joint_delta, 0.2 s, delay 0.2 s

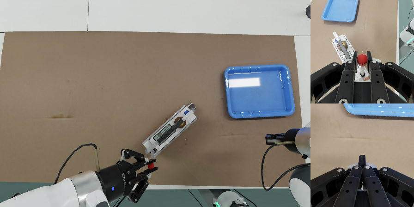R joints 10 -32 -13 -140 -8 109 -3, 388 -439 222, 0 0 -100, 10 -99 0, 0. L joints -40 -35 -9 -137 -45 136 60, 317 3 369, 15 -71 -69, -98 -18 -2, 20. Camera 440 -9 867, 11 1 -99, 1 -100 0

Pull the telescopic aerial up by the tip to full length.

R500500500500500500500501 L510507495518526483465480
